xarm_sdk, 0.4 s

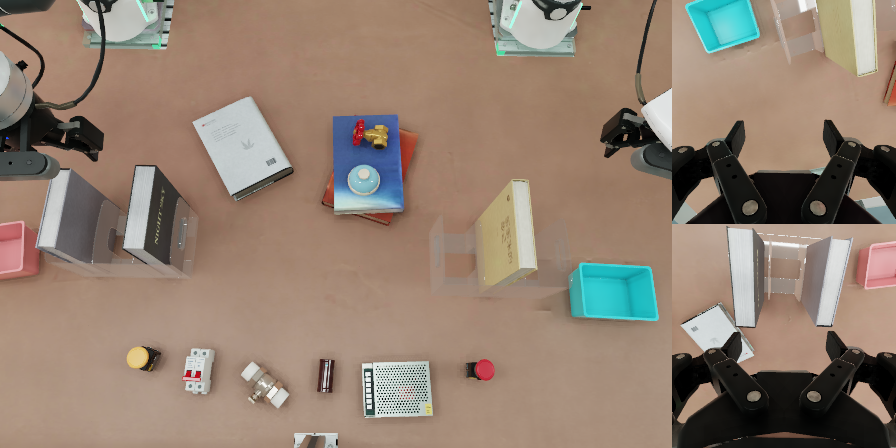R 543 -384 358, -4 -4 -100, 7 -100 4, 88. L 535 484 370, -7 5 -100, -31 -95 -3, 78. Camera 868 37 1045, -31 -1 -95, -2 100 0
right.set_servo_cartesian([542.9, -384.2, 358.1, 177.6, 2.5, 3.7])
right.set_gripper_position(845)
left.set_servo_cartesian([535.2, 483.9, 369.9, -178.2, 4.5, -17.8])
left.set_gripper_position(749)

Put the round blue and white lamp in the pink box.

right.set_servo_cartesian([528.0, -315.0, 328.1, 178.6, 2.0, 3.8])
left.set_servo_cartesian([507.5, 469.4, 352.9, -178.4, 3.3, -29.7])
left.set_gripper_position(751)
